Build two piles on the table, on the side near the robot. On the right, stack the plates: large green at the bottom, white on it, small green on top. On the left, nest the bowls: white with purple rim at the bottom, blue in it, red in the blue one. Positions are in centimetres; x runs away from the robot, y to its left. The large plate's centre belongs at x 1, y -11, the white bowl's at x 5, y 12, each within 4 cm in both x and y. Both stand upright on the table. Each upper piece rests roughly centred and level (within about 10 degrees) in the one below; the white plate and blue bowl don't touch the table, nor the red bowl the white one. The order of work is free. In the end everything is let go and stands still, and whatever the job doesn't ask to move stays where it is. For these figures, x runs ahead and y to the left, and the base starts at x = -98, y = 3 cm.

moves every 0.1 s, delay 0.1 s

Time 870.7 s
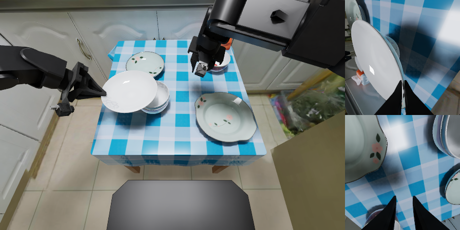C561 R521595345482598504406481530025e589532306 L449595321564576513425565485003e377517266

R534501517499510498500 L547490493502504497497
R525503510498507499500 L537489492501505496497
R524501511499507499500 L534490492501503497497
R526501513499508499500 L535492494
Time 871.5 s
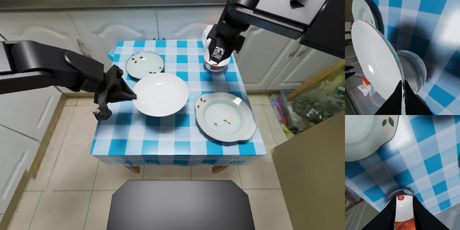C561 R536594354483598507413482545025e594528305 L473596318563576513425565485003e385521278

R536500518500510498500 L546490492501503497497
R528502512499508498500 L537488491501505496497
R523504508498507498500 L533490492501504497497
R524504510499507499500 L534493494
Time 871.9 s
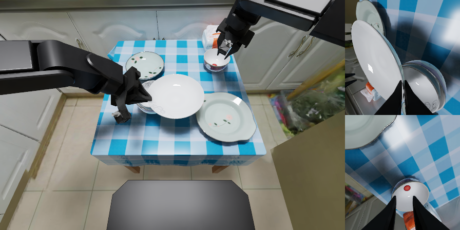C561 R544593360486599508417483553025e596524304 L484596316563576513425565486003e392524285

R528503513500508499500 L545491491501503497497
R523503509499506499500 L535490491501503496497
R521503508499506499500 L532491492501503496497
R521504508499506499500 L534493494
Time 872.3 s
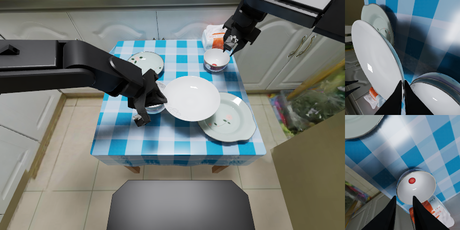C561 R550593364486599509420483558025e596524304 L496596314564576513425565487003e400528292

R522505509499506499500 L544493492501502497497
R519504506499505498500 L532492496501502497497
R516506504499504499500e501495500 L528494498
R512507503500503499500 L531498501e523516511
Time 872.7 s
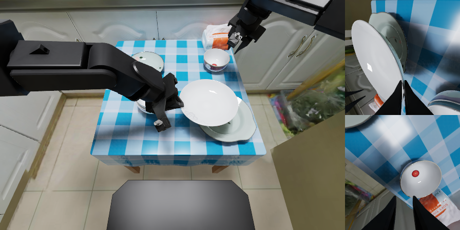C561 R554593367486599509423483561025e596523304 L508596311565576511425566488003e409532298

R515508503499504498500 L540499498e530521514
R511507502499503499500 L531496495500501497497
R508510500 L520501500
R505511498 L516505504
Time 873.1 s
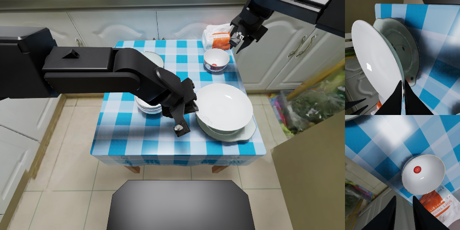C561 R556594368487599511424484563025e596522304 L519598309565576511425566489003e417538302

R504513497 L518507502
R504514497 L516506499
R505514496 L510502502
R503516495 L505504503
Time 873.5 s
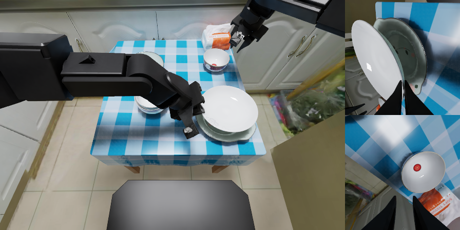C561 R557594369488599512425483563025e596522304 L524602309565575511426566488003e421541303

R503517494497501500500 L503505502
R502518493497501500500 L502506500
R501518494 L502505500
R500518494 L503504501
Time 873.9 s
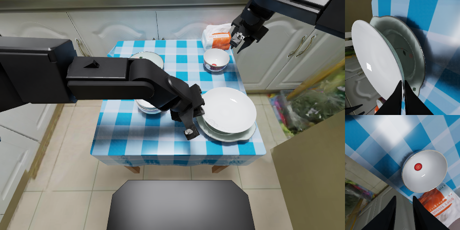C561 R558595370488599512425483564025e596523304 L524605309565575511426566488003e421543303

R499517494 L503504501
R498516494 L503502501
R499514494 L503500500
R500513494 L503497501
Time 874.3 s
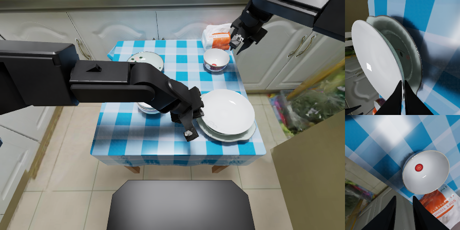C561 R558596370488599512425483564025e595524304 L524607309565575511426566488003e422544302

R500513494 L503496501
R500513494 L503496501
R500510495 L503496501
R499505497 L502497501
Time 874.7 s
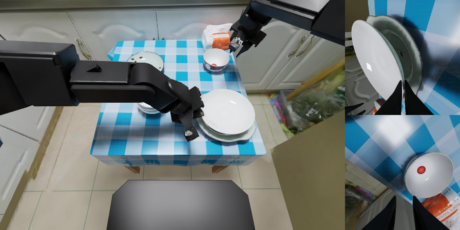C561 R558599368488599510425484565025e595525304 L524607309565575511426566488003e422544302

L502497501
L501498501
L501498500
L501498500
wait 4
R499507501 L500502501
R498515502 L500505500502500500497
R497522501 L499509500
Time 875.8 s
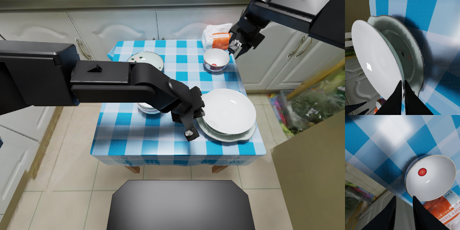C561 R557602368487599510425484564025e594527305 L525606310566574513427567490003e422544302

R499523502 L498513497501500502497
R501518503 L497515497
R502514503 L497514498
R503509503 L498511499
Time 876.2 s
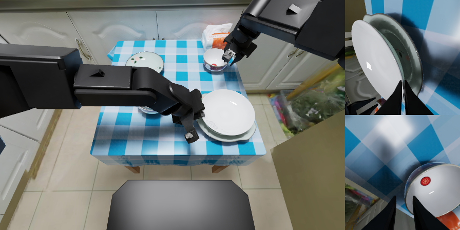C561 R555610369488599509425484564025e591531305 L525609310566574514426567491003e423545302

R502507502 L497510499
R503503502 L498507498
R503500501 L498506497
R503499501500500499475 L499504498499500501514
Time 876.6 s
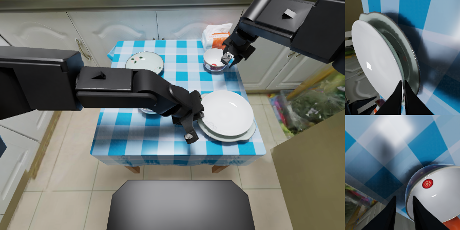C561 R555612369488599509425485564025e590532306 L525611310566574514426567491003e423546302

R502499501500500499475 L500503498499500501513
R502499502500501500489 L500504498499500501510
R502499502 L499504499
R503499502 L493497498
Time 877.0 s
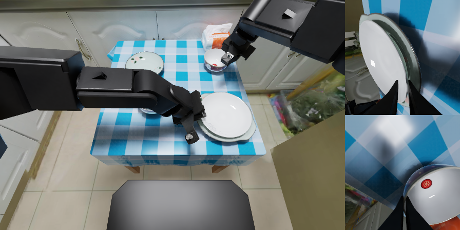C561 R555612369487599509425484564003e590532306 L525611310566574514426567491015e423546302

R502499501 L487491497
R502499501 L481479495499499500510
R502499501 L476467498500498500510
R502499501 L474464505501498501506
